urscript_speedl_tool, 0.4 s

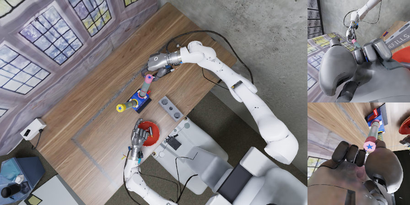R -19 861 294, -27 92 -29, 90 13 -42, 39, tips -51 -137 237, -48 -189 237, -17 -140 135, 2 -140 134, 18 -144 125. L -67 915 29, 47 -70 53, 18 67 72, 64, tips -69 128 230, -67 204 229, -28 144 137, -6 147 132, 11 152 128. Camera 1123, 0 98 17, 100 0 0

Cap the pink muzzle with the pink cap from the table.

speedl(in_tool([-0.003, -0.004, -0.002, 0.03, -0.01, -0.01]), a=5) # right
rq_move(81) # right
set_thumb([0.000, 0.000, 0.000]) # right
set_index([0.000, 0.000, 0.000]) # right
set_middle([0.000, 0.000, 0.000]) # right
set_ring([0.000, 0.000, 0.000]) # right
set_little([0.000, 0.000, 0.000]) # right
speedl(in_tool([0.000, 0.000, 0.000, 0.00, 0.00, 0.00]), a=5) # left
rq_move(79) # left
set_thumb([0.000, 0.000, 0.000]) # left
set_index([0.000, 0.000, 0.000]) # left
set_middle([0.000, 0.000, 0.000]) # left
set_ring([0.000, 0.000, 0.000]) # left
set_little([0.000, 0.000, 0.000]) # left
